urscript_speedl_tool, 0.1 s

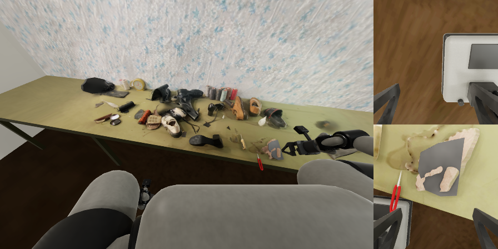R 573 557 352, -9 91 39, 99 6 10, 89. L -230 816 156, -1 100 9, 100 1 0, 89. Base. Camera 693, 0 71 70, 100 0 0

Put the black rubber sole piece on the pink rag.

halt
